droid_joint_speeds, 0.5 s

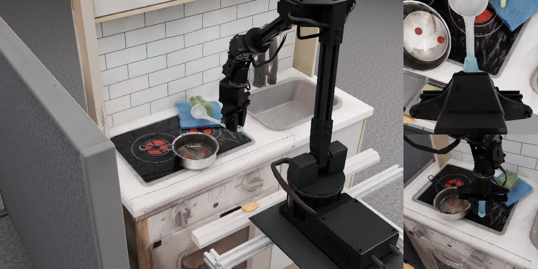R joints -3 3 38 7 50 -30, 247 -10 66, -1 1 -100, 38 -92 -2, 18. Camera -462 528 651, 69 -44 -57, -54 -84 0

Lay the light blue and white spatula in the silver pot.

[0.43, -0.14, 0.12, 0.00, 0.00, 0.68, 1.00]
